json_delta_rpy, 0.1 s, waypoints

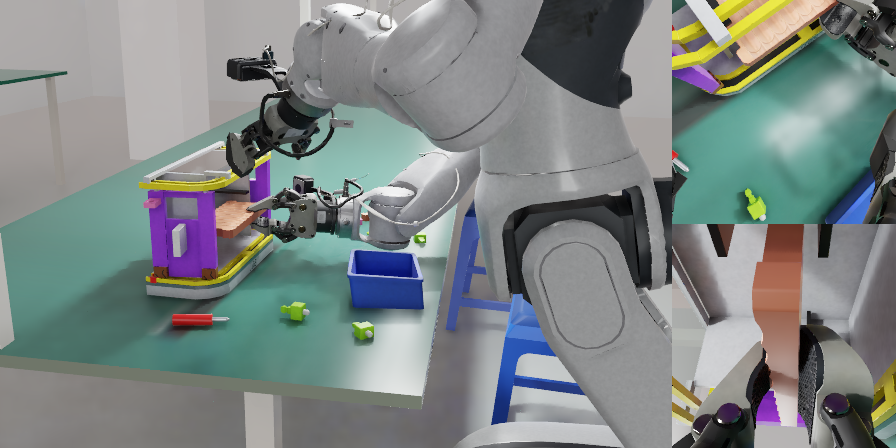R 442 -21 90, 95 32 5, 5 2 -100, 14. L 368 103 216, 59 -41 -70, -57 -82 1, 102. Camera -28 1159 452, 25 -92 -29, -97 -26 0

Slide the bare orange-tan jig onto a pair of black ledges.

{"right": {"position": {"x": 12.7, "y": 0.7, "z": 0.1}, "rotation": {"roll": 0.1, "pitch": -0.2, "yaw": 0.1}, "grip": 0.00}, "left": {"position": {"x": -0.5, "y": -0.1, "z": -0.5}, "rotation": {"roll": -0.1, "pitch": -0.1, "yaw": 0.0}}}
